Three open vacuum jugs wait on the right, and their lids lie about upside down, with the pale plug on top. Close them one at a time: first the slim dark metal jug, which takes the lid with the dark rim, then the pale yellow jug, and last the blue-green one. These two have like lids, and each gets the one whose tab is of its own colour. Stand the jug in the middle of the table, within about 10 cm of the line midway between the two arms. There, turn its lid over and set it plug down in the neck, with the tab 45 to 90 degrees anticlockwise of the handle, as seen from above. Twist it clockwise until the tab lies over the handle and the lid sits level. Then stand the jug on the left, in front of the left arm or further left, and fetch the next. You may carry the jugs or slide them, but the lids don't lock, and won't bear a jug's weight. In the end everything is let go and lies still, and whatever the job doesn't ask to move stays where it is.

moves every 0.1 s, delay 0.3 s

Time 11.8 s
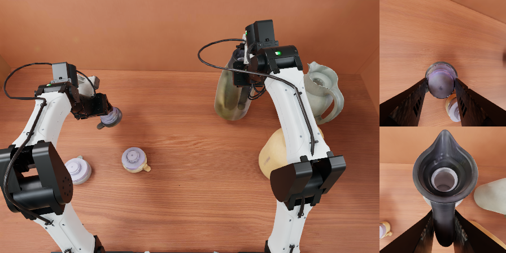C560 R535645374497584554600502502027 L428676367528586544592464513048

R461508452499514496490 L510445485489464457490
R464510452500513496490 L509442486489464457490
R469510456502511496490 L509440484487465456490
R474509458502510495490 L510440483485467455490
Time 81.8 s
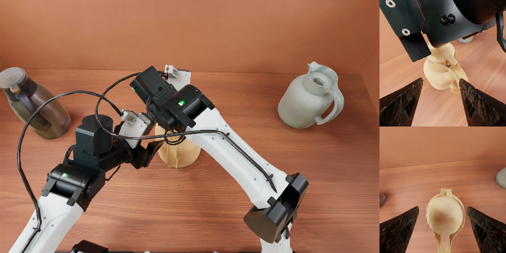C560 R495640353503575566599507488093 L480646325551556565578500438064

R564505508485479498500 L511497512483467507500
R567503495485476497500 L512495513486471506500
R569497489487475498500 L512494511489475504500
R569490488492476501500 L507492508494480501500
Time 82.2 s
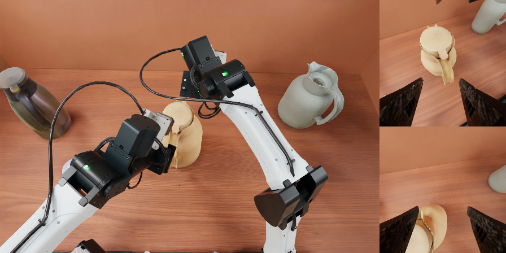C560 R519643364503583556599504489093 L486645321524578558592500462064

R568487491496478503500 L504493506498484499500
R567485495501480505500 L499495504500489499500
R566484499505482506500 L498497503501493500500
R565482500509482507500 L497499502501496501500
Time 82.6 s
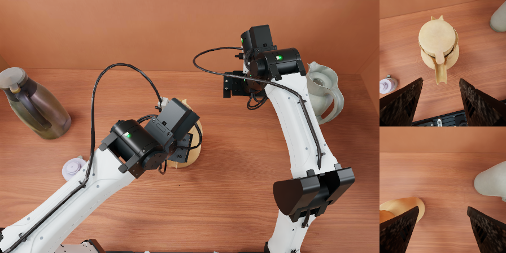C560 R548644364499590544600500502093 L490644323510585551598501480064

R564483502512482507500 L497501502501497501500
R564489501513481507500 L497501502
R563494501515480506500 L496501502
R563503499516479506500 L497502501
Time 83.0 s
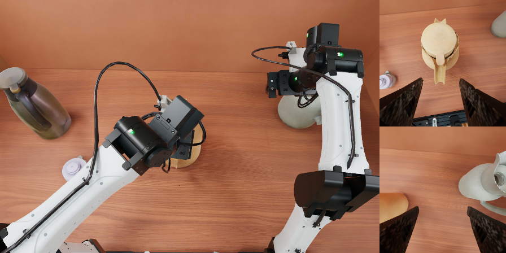C560 R576642365492588546599503511093 L490643323509585552599499485064

R562506498517478505500 L498502501
R556507497518479505500 L498502501
R551505500520480504500 L499502500
R534499503519484503500 L499502500
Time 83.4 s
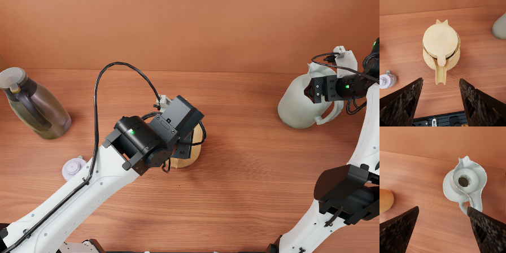C560 R603643363485582556598504521093 L490642323508585553599500486064

R521493504517487502500 L499502500
R504489504513490502500 L500502500
R497488504510492502500 L500502500
R495490503507494503500 L499502500
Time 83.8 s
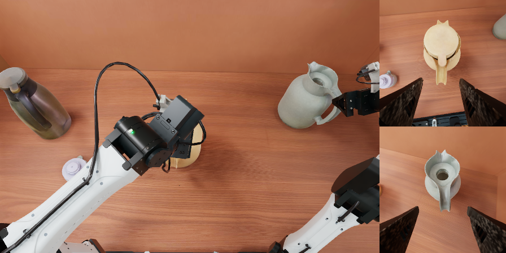C560 R621648362477574563595502532093 L490642324507584553599500486064

R496491502506496504500
R496494501504497504500
R496495500504497504500
R497496500503498504500
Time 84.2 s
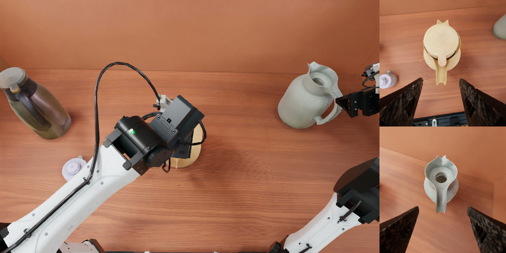C560 R621646364476571566593498536093 L490643324507585553599500486064

R498498499502499503500
hold
hold
hold
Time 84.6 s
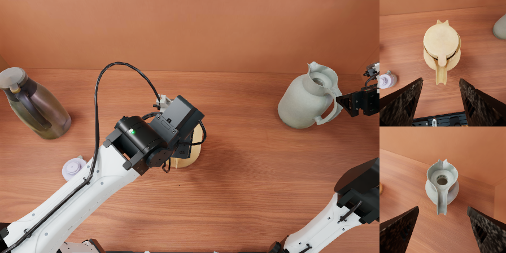C560 R621645364472568568592500538093 L490643324507585553599500486064

hold
hold
R500502499
hold
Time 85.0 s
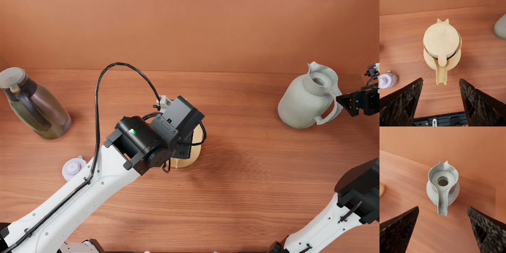C560 R620645364471567568592501538093 L490643323507585553599501486064

hold
hold
hold
hold
hold
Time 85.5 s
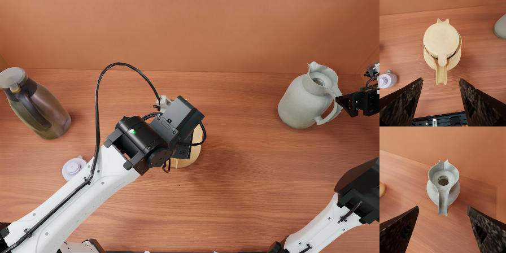C560 R620645364471568568592501538093 L490643323507585553599501486064

L501503500
L501507502
L501515505
L501520508
L500527511
L499529514
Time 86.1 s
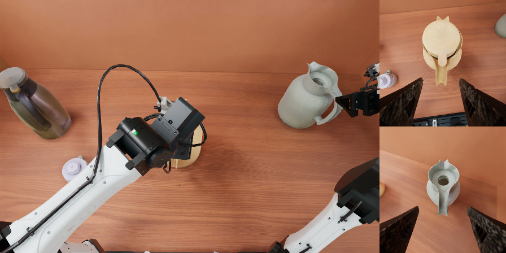C560 R620645364471568568592501538093 L490646324507585553599501486064

L499529514
L500528514
L501524513
L501521510497502501500
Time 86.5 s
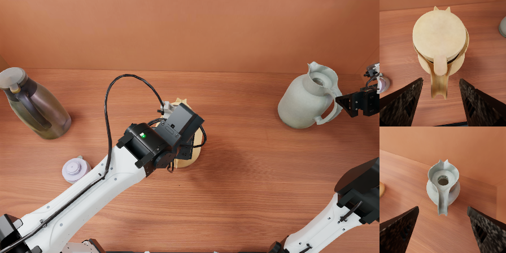C560 R620645364471568568592501538093 L491655328507584554599500487064

L501514507498502501500
L501510505
L501507504
L500506503
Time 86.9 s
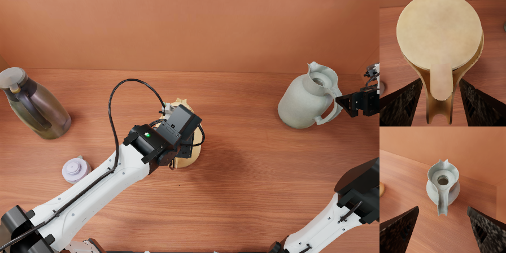C560 R620645364471568568592501538093 L491661332507584553599500486064

L500505503
L501505502
L501505502
L501505502
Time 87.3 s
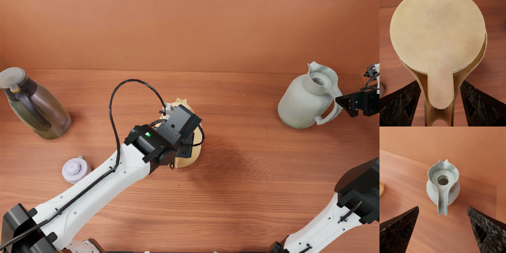C560 R620645364471568568592501538093 L491662332507584553599501486064

L500504502
L500502501
hold
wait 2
L500500501500499500460
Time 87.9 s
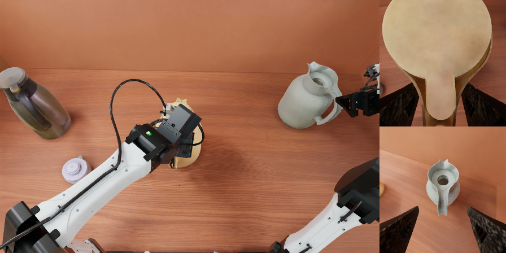C560 R620645364471568568592501538093 L491663332507585552599501485064

L500500501500499500460
L500499501500499500465
L499498501500499500479
L499499501500499500479
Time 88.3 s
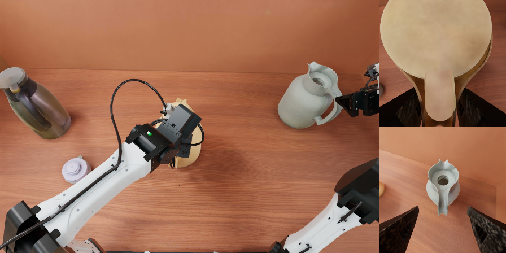C560 R620645364471568568592501538093 L491663332508585552599500485030

L499498501500499500479
L499495501
L499492501
L500483502
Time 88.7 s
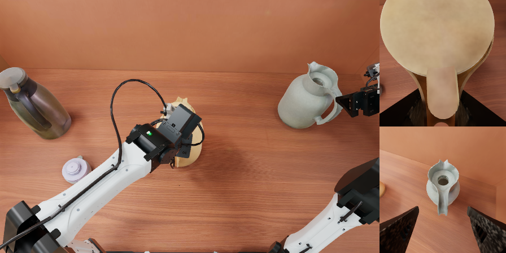C560 R620645364471568568592501538093 L491663332508585552599500485030

L499474502
L500464504503499499490
L500456505506499498490
L501455508508499497490
L503455510510499495490
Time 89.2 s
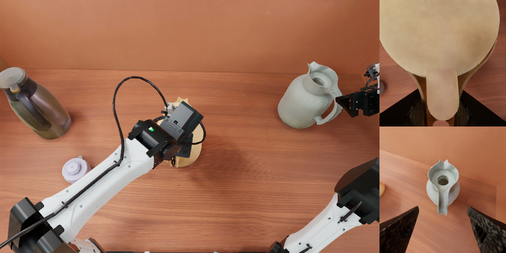C560 R620645364471568568592501538093 L491663331505589546599502485030

L503459510511499495490
L503463509511500495490
L502465509510499495490
L502465509510499495490
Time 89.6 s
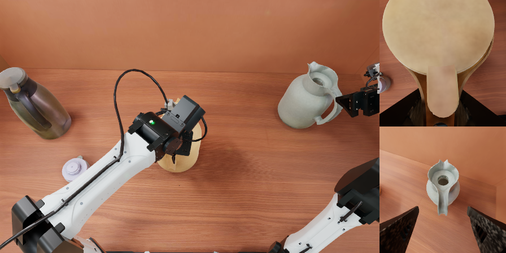C560 R620645364471568568592501538093 L490660330504590544599503485029

L502465509510500495490
L502466509511500495490
L502469507510500495490
L500473506509499497490
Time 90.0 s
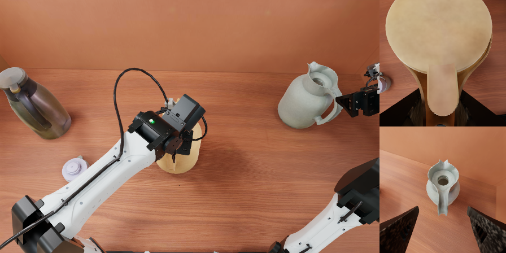C560 R620645364471568568592501538093 L491659331504590544599503485029

L500476505508499497490
L499480503507499498490
L498487501505500499490
L499493501
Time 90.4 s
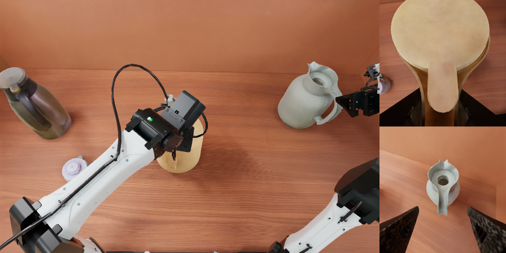C560 R620645364471568568592501538093 L491655332506588547599501485029

hold
L501502500
L502502500
L501502500
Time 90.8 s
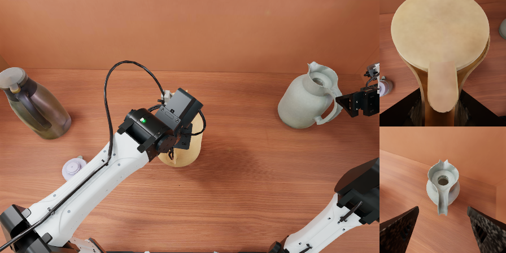C560 R620645364471568568592501538093 L491651333507585552599501486029

L496502503499499500490
L492501507499497500490
L480500516500494500490
L467499524500490500490
L454499533499487500490
L446499538499486500490
L444502540498486501490
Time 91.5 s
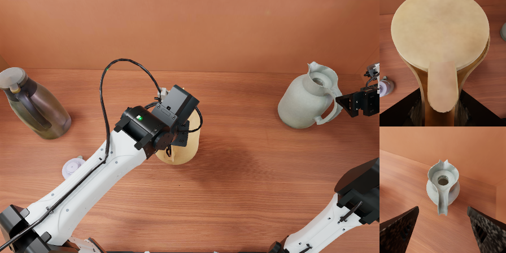C560 R620645364471568568592501538093 L485650336504585553600500491029

L444509539496488501490
L446514537494489501490
L446516536494490500490
L446515535494492499490
